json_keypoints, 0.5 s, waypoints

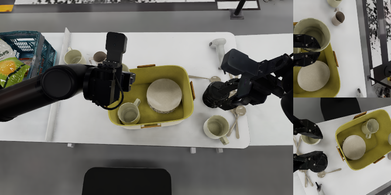R 358 -421 240, 13 32 -94, 93 -38 0, 35. L 454 -106 231, 52 -11 -85, -20 -98 0, 8. Camera 141 -202 845, 35 5 -94, -1 -100 -5
{"right": {"points": [342.7, -459.5, 352.4, 333.1, -411.0, 239.6, 383.9, -431.7, 239.7]}, "left": {"points": [391.3, -93.1, 332.7, 450.8, -119.8, 231.1, 456.5, -92.8, 231.0]}}

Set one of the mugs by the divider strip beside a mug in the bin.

{"right": {"points": [342.6, -459.4, 352.5, 333.6, -411.1, 239.8, 383.4, -431.5, 239.9]}, "left": {"points": [391.4, -103.1, 332.7, 451.8, -126.1, 231.1, 455.9, -106.5, 231.1]}}
